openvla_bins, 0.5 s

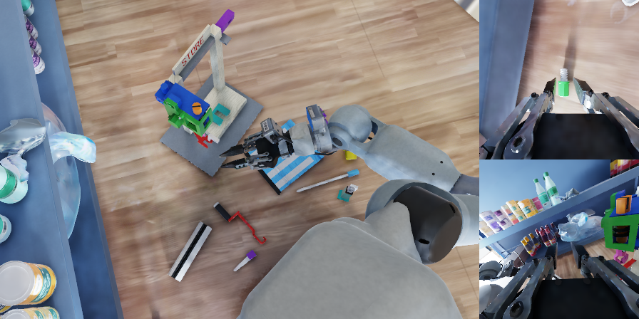R -34 3 1074, -96 26 10, -16 -80 57, 28. L -211 522 1300, -40 3 92, 83 -40 38, 34. Camera 1433, 0 -27 -96

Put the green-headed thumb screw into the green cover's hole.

128 128 128 128 128 128 73 123 128 138 128 128 129 83
